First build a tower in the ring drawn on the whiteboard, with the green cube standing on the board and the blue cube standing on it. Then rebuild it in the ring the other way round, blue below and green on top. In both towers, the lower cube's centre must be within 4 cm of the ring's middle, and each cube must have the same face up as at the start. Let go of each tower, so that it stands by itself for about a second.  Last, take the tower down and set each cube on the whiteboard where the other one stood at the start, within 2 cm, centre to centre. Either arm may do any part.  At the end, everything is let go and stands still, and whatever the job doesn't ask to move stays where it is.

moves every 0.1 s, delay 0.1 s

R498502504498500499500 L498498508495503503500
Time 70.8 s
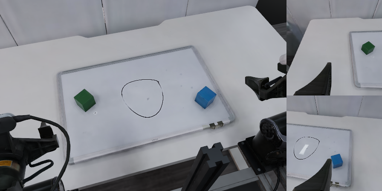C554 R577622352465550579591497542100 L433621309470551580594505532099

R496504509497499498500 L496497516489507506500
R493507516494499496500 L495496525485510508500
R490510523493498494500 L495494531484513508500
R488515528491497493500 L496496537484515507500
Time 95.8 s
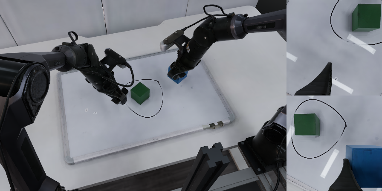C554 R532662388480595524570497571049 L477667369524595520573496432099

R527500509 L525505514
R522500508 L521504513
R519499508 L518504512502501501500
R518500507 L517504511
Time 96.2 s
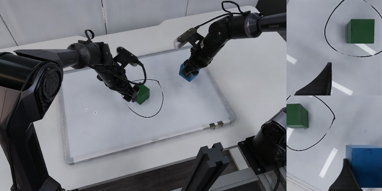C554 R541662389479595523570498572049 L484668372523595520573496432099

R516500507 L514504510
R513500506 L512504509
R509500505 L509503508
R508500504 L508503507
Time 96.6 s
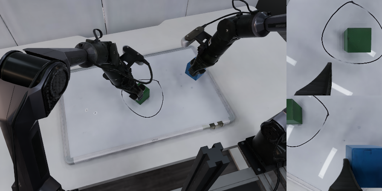C554 R546662391479595523570498572049 L488669373524595520573497432099

R508500504 L508503507
R509500505 L509503507501502501500
R509501505 L510503507
R507501503 L508503505
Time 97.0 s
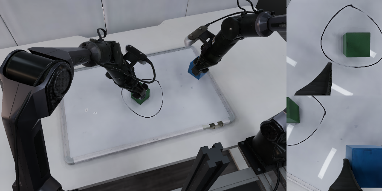C554 R548662392479595524570498572049 L490669375524595521572497431099

R504501502 L505503503
R502501502 L502503502
R502501502 L502503503
R502501502 L502503503
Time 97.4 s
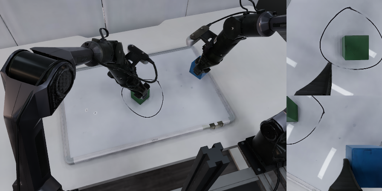C554 R549662392479595524569498572049 L491669375524595521572497431099

R501500502 L502503503
R501500502 L502503503
R501500502 L502503503
R501500502 L501502502
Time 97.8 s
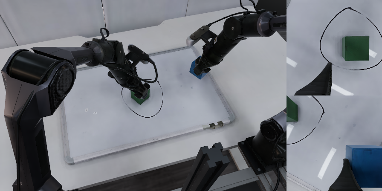C554 R549662392479595524569498572049 L491670375524595521572497431099

R501501502 L501501502
R501501502 L501501501
R501501502 L501501501
R501500502 L501501502
R501500502 L501501501
R500500502 L501501501
R500500502 L501501501
L501501502
L501501502
L501501501
hold
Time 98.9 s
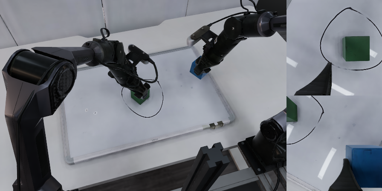C554 R550662392479595524570498572049 L491670375523595521572498431099

hold
hold
hold
hold
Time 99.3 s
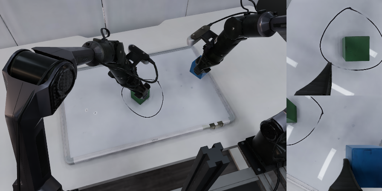C554 R550662392478594525570498571049 L491670375523595521572498430099

hold
hold
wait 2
L504509505500500500494
L507518508500500500494
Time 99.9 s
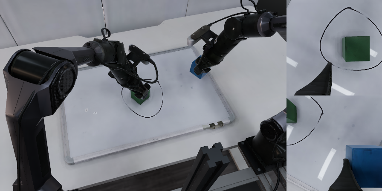C554 R550662392478594525570498571049 L491670375523595521572498430098

L510526511500500500490
L512529513501500500493
L512526513501500499490
L511522512501499499493
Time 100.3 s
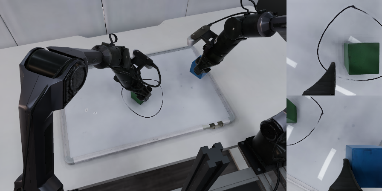C554 R550662392478594525570498571049 L494679378522596519571498430086

L508515509501499499478
L507510507501499499481
L504504505501499498463
L503501503501499498472
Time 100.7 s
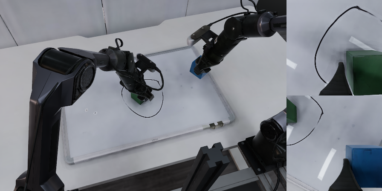C554 R550662392478594525570498571049 L496685380522596519571498430050

L502499503501499499485
L501499502501499499486
L501499502501499499487
L501499502501500499487
L500491501
L500483501
R493501498 L489475496501498499490
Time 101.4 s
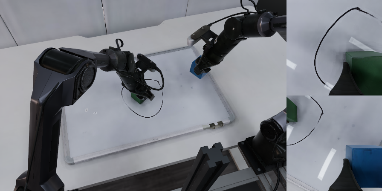C554 R550662392478594525570498571049 L496685380522596519571498430049

R486502497 L478467492
R485503497500499500490 L476471492
R477505496 L468478489
R469506496 L464483485500499500490
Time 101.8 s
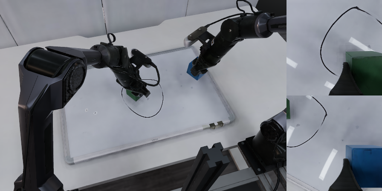C554 R546663391478594524570499571049 L491677379522595521572498431049

R464506496501499499490 L462485482
R460506496 L462485482
R457506496502498500490 L462485482501498498490
R456506495 L462485482
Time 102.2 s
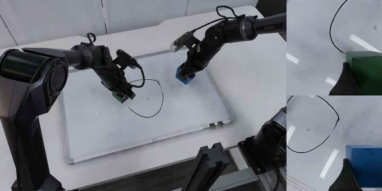C554 R535666388478595523569498572049 L479673373522595521573498431049

R455506495 L462485482
R455506495 L462484483501498499490
R456505495501499500490 L463485482
R457506495 L463486481
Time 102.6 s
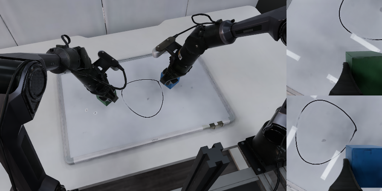C554 R521668385478595523568498573049 L467669368522595522574498433049

R457508494501498500490 L462486480
R467508494 L470488484500499498490
R470513494 L478490487
R471518495 L483491488
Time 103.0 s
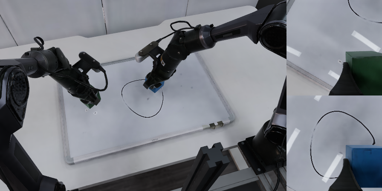C554 R508672383477594523567498574049 L454666363522595522575498434049

R476524496501499499490 L490493491
R481526498 L495495494
R488523500 L499497496
R491519502 L501497496
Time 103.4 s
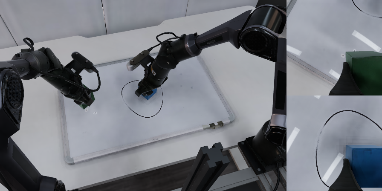C554 R503681381479595523567497574049 L451665362522595523575499434049

R493512502 L501497496
R496509501 L501497496
R497506500501498500514 L501497497
R498504500501498499513 L502497497
